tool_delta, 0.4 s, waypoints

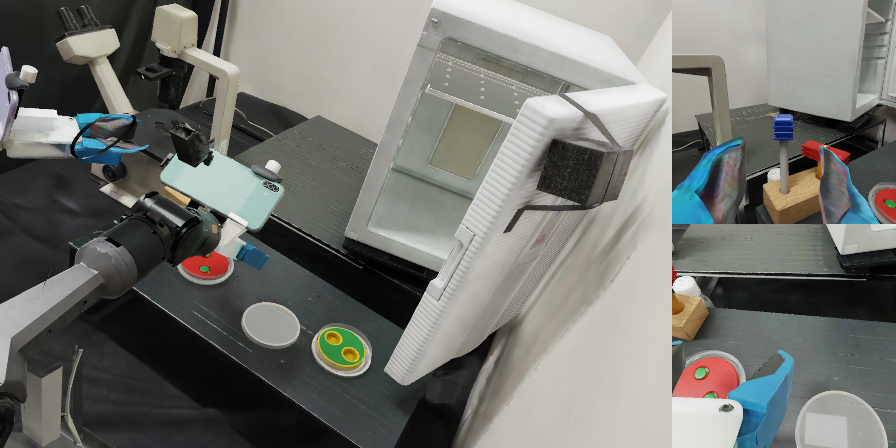R -1 551 681, 31 59 75, 92 3 -40, 83. L -202 480 814, 88 -3 47, 47 1 -88, 45. Camera 775, 17 56 81, 96 -29 0

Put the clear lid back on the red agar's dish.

R467573482485486511520 L500500500500500500501
